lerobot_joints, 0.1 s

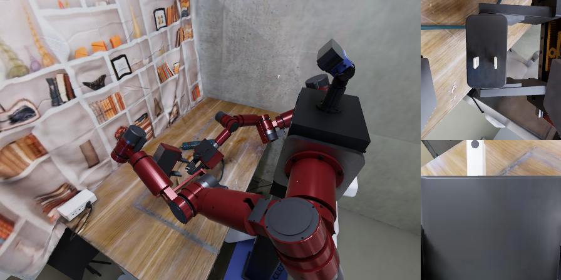R joints 150 -114 37 53 -143 51 14, 433 126 188, 40 72 -57, 77 -60 -21, 53. L joints -148 -101 100 -53 -56 113 -12, 459 172 233, -35 -66 -66, -27 -61 75, 57. Camera 94 628 831, 35 -71 -62, -90 -44 0
{"right_j1.pos": 150.1, "right_j2.pos": -114.4, "right_j3.pos": 36.6, "right_j4.pos": 53.1, "right_j5.pos": -142.7, "right_j6.pos": 50.7, "right_j7.pos": 14.3, "right_grip.pos": 67, "left_j1.pos": -148.3, "left_j2.pos": -101.0, "left_j3.pos": 100.5, "left_j4.pos": -52.9, "left_j5.pos": -56.3, "left_j6.pos": 112.8, "left_j7.pos": -12.5, "left_grip.pos": 73}

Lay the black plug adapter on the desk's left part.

{"right_j1.pos": 150.1, "right_j2.pos": -114.4, "right_j3.pos": 36.6, "right_j4.pos": 53.1, "right_j5.pos": -142.7, "right_j6.pos": 50.7, "right_j7.pos": 14.3, "right_grip.pos": 15, "left_j1.pos": -147.6, "left_j2.pos": -101.3, "left_j3.pos": 100.8, "left_j4.pos": -53.4, "left_j5.pos": -56.2, "left_j6.pos": 112.4, "left_j7.pos": -12.7, "left_grip.pos": 71}
